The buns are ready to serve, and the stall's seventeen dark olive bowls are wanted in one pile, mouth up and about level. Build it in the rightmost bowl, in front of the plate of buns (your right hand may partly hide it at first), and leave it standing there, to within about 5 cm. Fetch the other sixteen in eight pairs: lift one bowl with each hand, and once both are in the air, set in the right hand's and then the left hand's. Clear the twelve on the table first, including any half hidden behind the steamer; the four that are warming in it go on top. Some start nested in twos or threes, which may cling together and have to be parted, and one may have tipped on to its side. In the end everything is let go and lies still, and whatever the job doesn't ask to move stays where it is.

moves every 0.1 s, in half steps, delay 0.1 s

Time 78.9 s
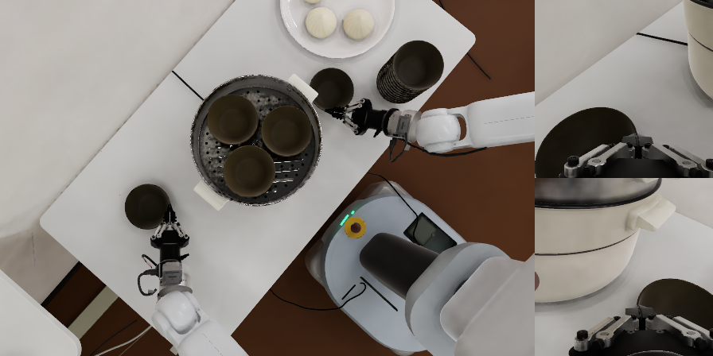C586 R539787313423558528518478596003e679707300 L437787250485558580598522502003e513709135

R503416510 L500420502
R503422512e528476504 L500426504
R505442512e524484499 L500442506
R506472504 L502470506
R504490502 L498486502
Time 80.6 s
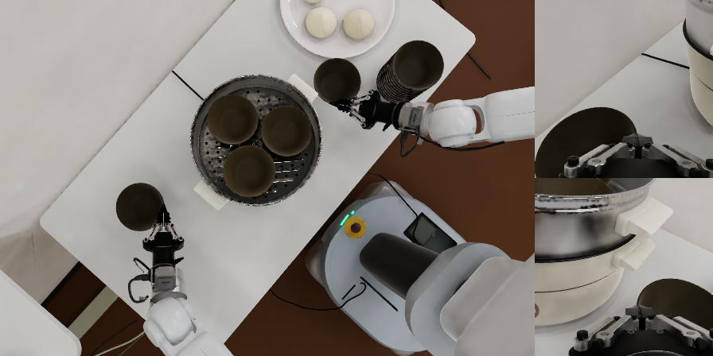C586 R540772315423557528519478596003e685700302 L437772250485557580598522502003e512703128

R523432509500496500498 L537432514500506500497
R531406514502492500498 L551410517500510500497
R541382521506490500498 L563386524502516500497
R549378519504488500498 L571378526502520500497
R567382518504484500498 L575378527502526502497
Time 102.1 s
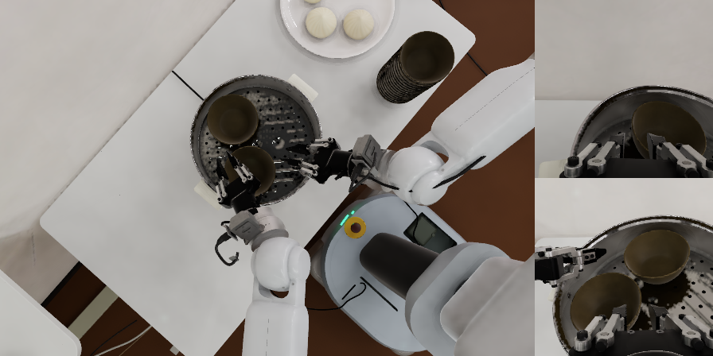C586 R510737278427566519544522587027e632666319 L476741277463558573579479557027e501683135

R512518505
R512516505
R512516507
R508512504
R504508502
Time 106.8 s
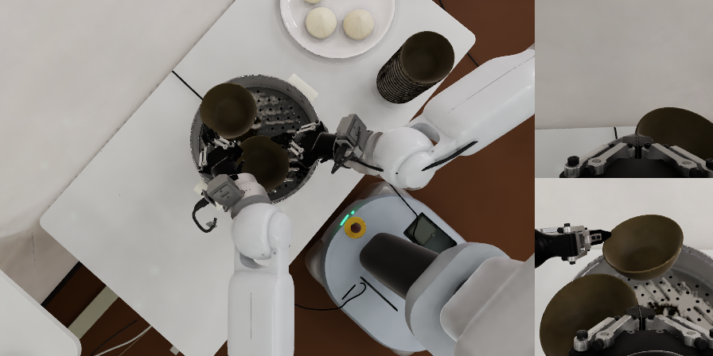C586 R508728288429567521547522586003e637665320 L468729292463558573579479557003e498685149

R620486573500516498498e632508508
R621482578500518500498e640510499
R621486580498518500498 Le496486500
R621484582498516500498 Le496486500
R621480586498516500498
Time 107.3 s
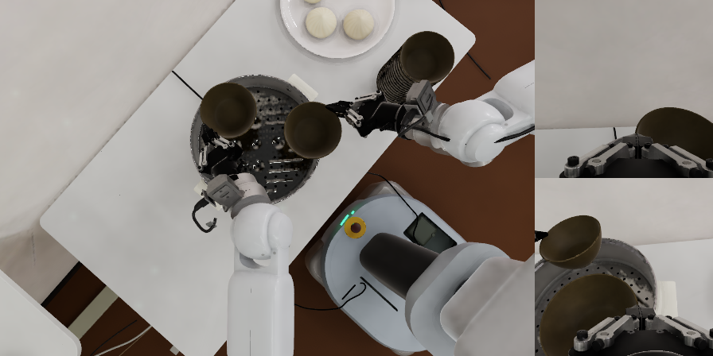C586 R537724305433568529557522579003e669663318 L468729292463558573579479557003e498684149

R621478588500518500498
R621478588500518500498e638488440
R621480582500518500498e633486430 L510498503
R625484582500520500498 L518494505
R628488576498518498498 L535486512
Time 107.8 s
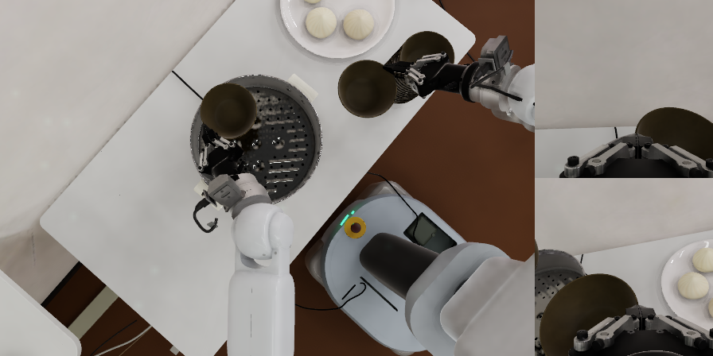C586 R565718324437568537567522571003e701658304 L469729292463558573579479557003e498684150

R629486578500518498498 L549482519502502500498
R628484576500520500498 L567476526502508500498
R628488570500520500498 L576474529500510498498
R605506555500516500498 L584474531500510500498
R583524545500512500498e536462442 L588474533502512500498
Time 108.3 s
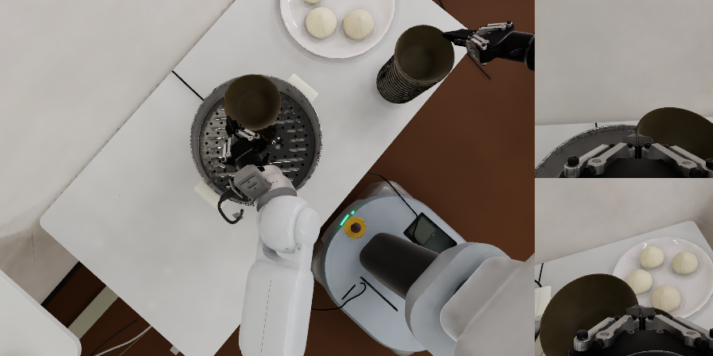C586 R593716339442568545575523562003e721652285 L484724297466558574582479554003e498684154

R551560523498508498498e509466481 L592480534502514498498
R531586514500506496498 L588482533500514500498
R512588497 L590484534500516500498
R505576490 L588484533500516500498
R500552494 L586486533500516500498
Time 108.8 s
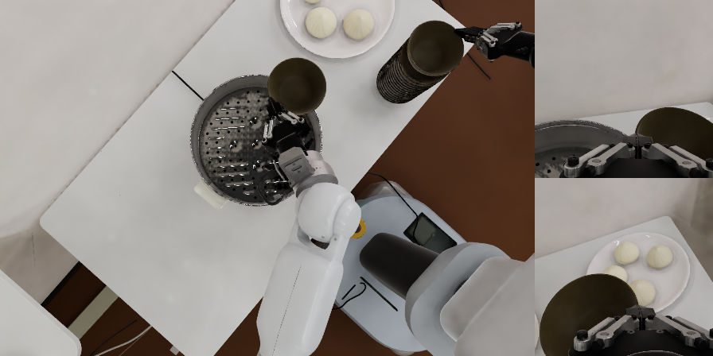C586 R600731343444568548578522559003e723647282 L506719306476557578588479543003e498685164

R500536496 L588486533500516500498
R500520498 L586486533500518500498
R500514498 L588484533500518498498
R500510498498498500526 L586484533500518498498
R500508500498498500526 L586486535500520500498
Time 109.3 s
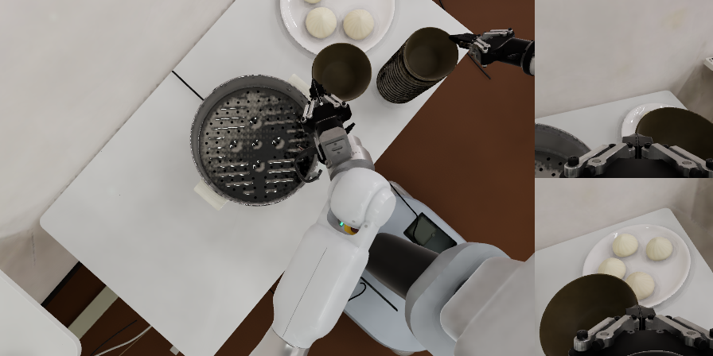C586 R600735342444569546577523559007e722647283 L528715314488557581593478529003e499685175

R508496496500500498521 L582488535498520500498e505476550
R517484489500500498506 L578490533498518500498e505472550
R537462484 L564490528500514502498
R555448483 L555496523500512500498
R572446494 L537498516500510500498
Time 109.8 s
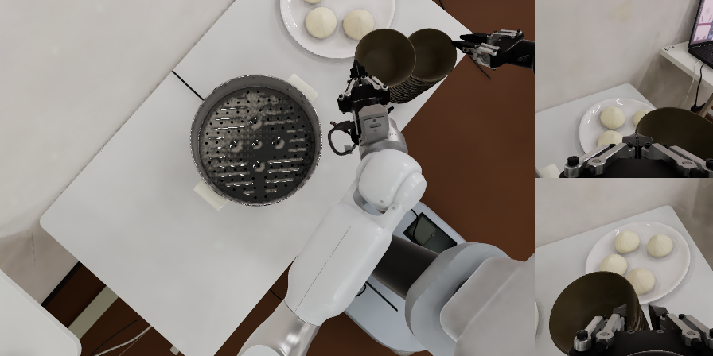C586 R606729338444569545577523560027e726644275 L547713322501557582596478515003e500681185

R580452503e532446402 L523498511500506500498e497468518
R568468510e519454425 L510500507e493462510
R556486509 L504500502
R528494504
R514498507
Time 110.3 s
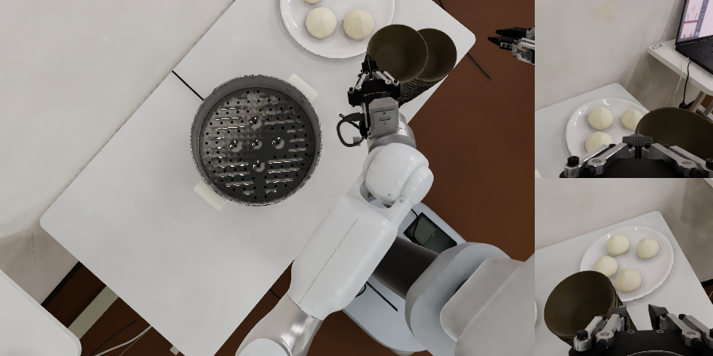C586 R619722339444569546577523559027e731636260 L550712323503557582597478512003e500677188

R504502502
R502502502
R502502502
R502502500
R502502500
hold
L514500507500504500498
L529498514500508500498
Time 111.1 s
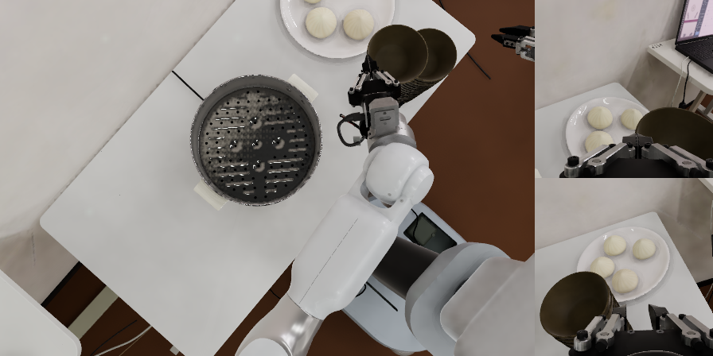C586 R619722339444569546577522559027e732636259 L551712324504557582597478511003e501676190

L559496526500516500498
L578494537500522500498e517474551
L588498541500524500498e521470557
L582504541498522500498
L558528530498516500498
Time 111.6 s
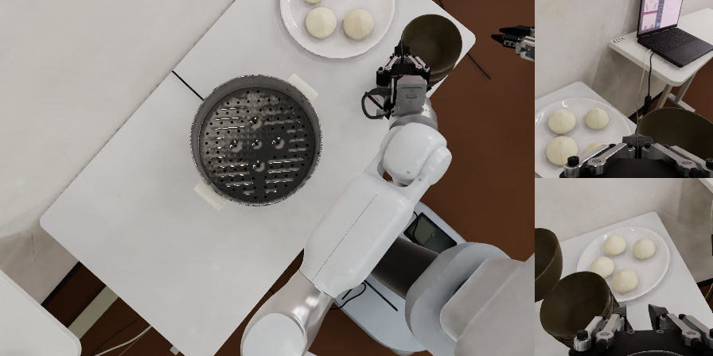C586 R619722339444569546577522559027e732636259 L571712332520558579597477493003e504674199

L535542522500510500498
L513568509e507512510
L504578502e506518502
L496572498
L500558498
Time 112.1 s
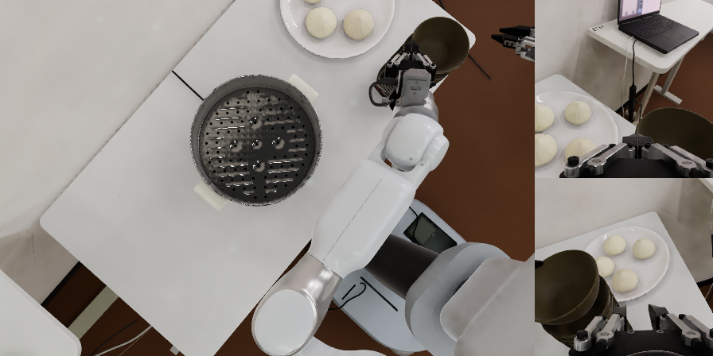C586 R619722339444569546577522559027e732636259 L575726335523558578597477489003e507676203

L502536498
L500524498
L500512500
L500510500
L502506500500500500526
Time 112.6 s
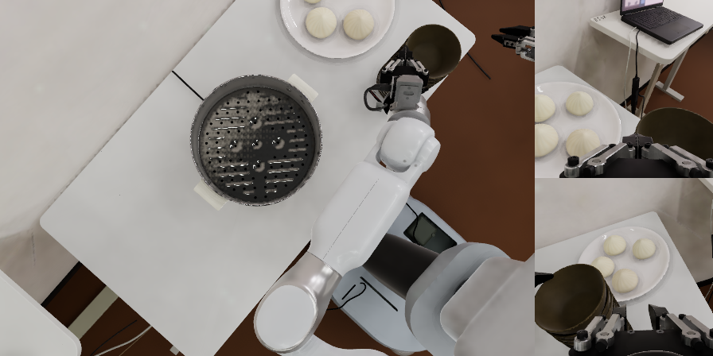C586 R619722339444569546577522559027e732636259 L575732335523558578597477489003e508679203

L502504500500500500525
L499492488500500500519
L493480476500500500505
L485456451
L480438433
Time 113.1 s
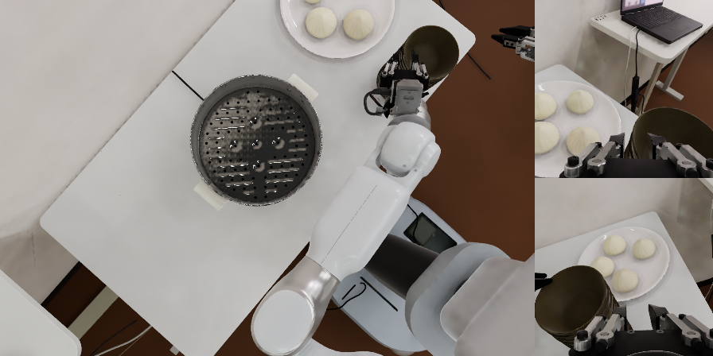C586 R619722339444569546577522559027e732636259 L574728330523558578597477489027e505677199

L481430425502502500532
L483432423502502500532
L488450439500502500522
L494464460500502500506
L497482480e493478484
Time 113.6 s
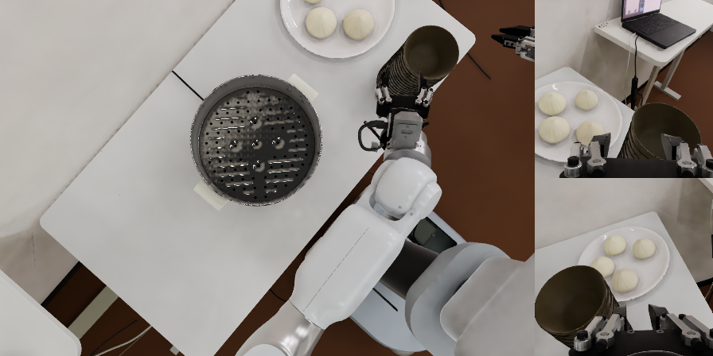C586 R619722339444569546577522559027e732636259 L569715314523558578596476489059e498671186

L498494494e496482494
hold
L500502498
hold
hold
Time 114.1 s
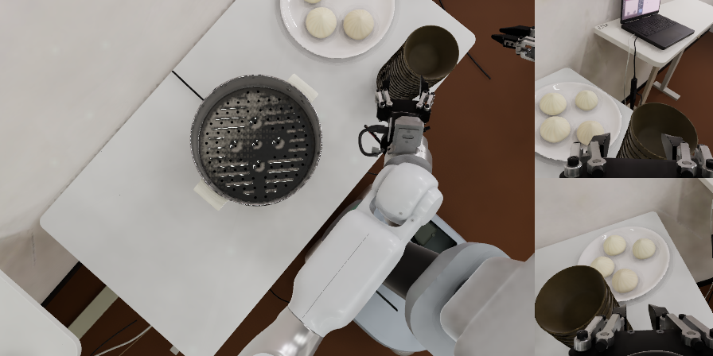C586 R619722339444569546577522559027e732636259 L569714314523558578597477489059e498669184

hold
hold
hold
hold
hold
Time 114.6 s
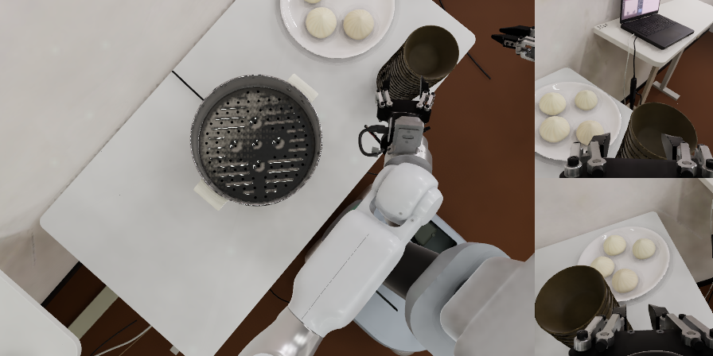C586 R619722339444569546577522559027e732636259 L569714313523558578597477488059e498669184

hold
hold
hold
hold
hold
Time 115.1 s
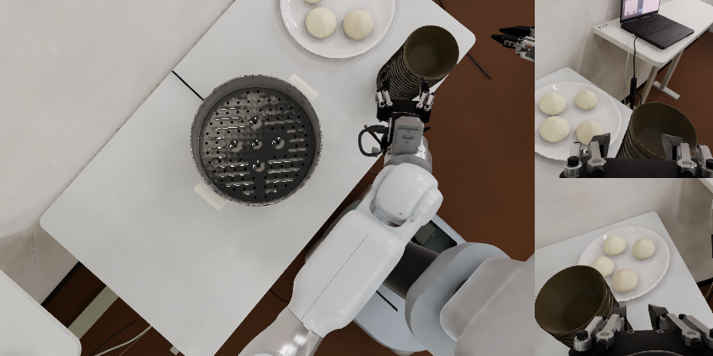C586 R619722339444569546577522559027e732636259 L569714313523558578597477488059e498669184

done
